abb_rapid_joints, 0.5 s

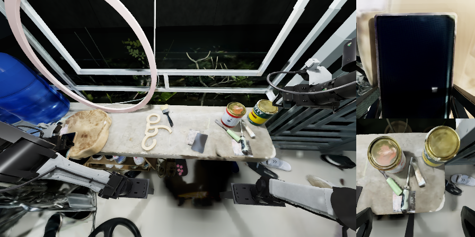R joints -14 77 99 -85 -5 -11, 271 -350 309, 47 -2 -88, -3 -100 1, 98. L joints 71 111 84 -54 14 56, 166 663 74, 28 6 -96, 25 -97 1, 77. Camera -25 34 619, 57 5 -82, 5 -100 -3
T_ROB_R: MoveAbsJ [-13.8,76.9,98.9,-84.7,-5.3,-11.0], vmax, fine, tool0;
T_ROB_R: g_MoveTo 98.2;
T_ROB_L: MoveAbsJ [71.4,111.0,84.1,-54.2,14.3,55.6], vmax, fine, tool0;
T_ROB_L: g_MoveTo 76.8;

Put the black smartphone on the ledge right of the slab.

T_ROB_R: MoveAbsJ [0.4,74.1,90.4,-77.2,-0.1,-0.2], vmax, fine, tool0;
T_ROB_R: g_MoveTo 51.9;
T_ROB_L: MoveAbsJ [69.5,107.3,86.6,-60.7,14.0,54.4], vmax, fine, tool0;
T_ROB_L: g_MoveTo 36.4;
